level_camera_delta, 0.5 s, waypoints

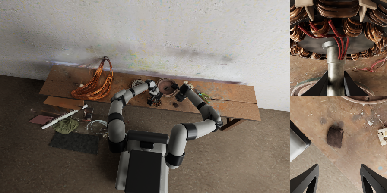R 312 1149 581, -5 100 7, 72 -1 69, 51. L 123 1206 622, 13 98 17, -82 1 58, 16. Camera 1281, 2 89 46, 100 -2 0

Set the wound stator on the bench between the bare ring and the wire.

R500500500500500500501 L501441500503501499484
